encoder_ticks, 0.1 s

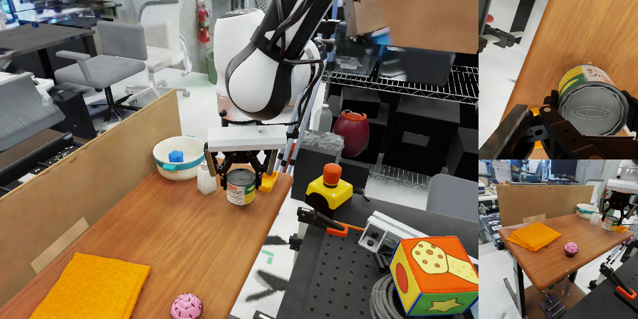R joints -18 21 5 -135 -7 154 56, 500 -105 61, 0 0 -100, 89 46 0, 64. Camera 254 422 507, 36 -76 -55, -90 -43 0
1844,2283,2109,517,1964,3797,2686,64

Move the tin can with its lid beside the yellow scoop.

1839,2275,2101,483,1958,3826,2679,23
